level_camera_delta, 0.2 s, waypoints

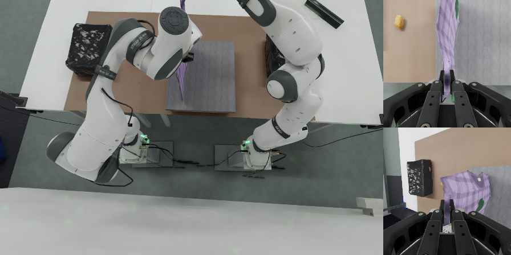R -21 607 757, -56 81 16, 82 57 -3, 11. L -62 670 465, -6 94 34, 99 9 -6, 11. Camera 1101, 0 97 25, 100 0 0

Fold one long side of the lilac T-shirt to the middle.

R534521498502500491489 L538521501497499497489
